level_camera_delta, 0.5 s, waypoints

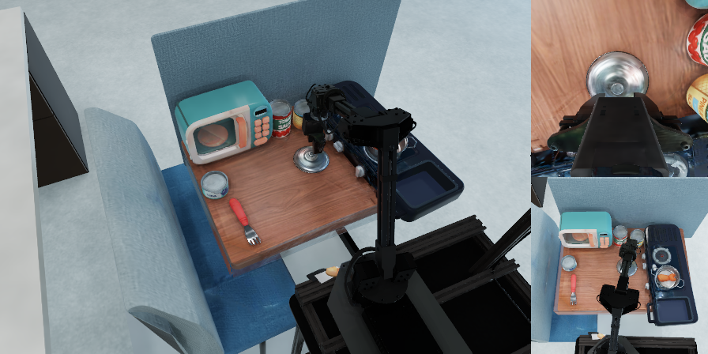R 123 694 655, -1 100 0, -18 -1 98, 31. Camera 752, 0 78 62, 100 0 0

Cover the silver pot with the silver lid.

R495504497500500499501
